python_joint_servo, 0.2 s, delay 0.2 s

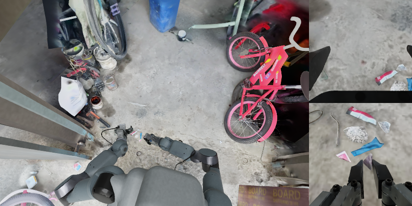R joints -23 85 -78 55 44 -5 -4, 324 212 18, 13 66 -74, 99 -16 2, 14. L joints 92 -48 -15 -106 -60 11 -41, 348 378 146, 62 25 -74, 36 -93 -1, 100. Camera 101 54 1454, 36 10 -93, 27 -96 0
right.servo_j([-0.407, 1.489, -1.369, 0.954, 0.775, -0.092, -0.073])
right.gripper.move(0.014)
left.servo_j([1.598, -0.842, -0.260, -1.855, -1.053, 0.196, -0.718])
left.gripper.move(0.100)

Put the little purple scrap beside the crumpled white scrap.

right.servo_j([-0.431, 1.488, -1.335, 0.939, 0.729, -0.092, -0.089])
right.gripper.move(0.025)
left.gripper.move(0.101)
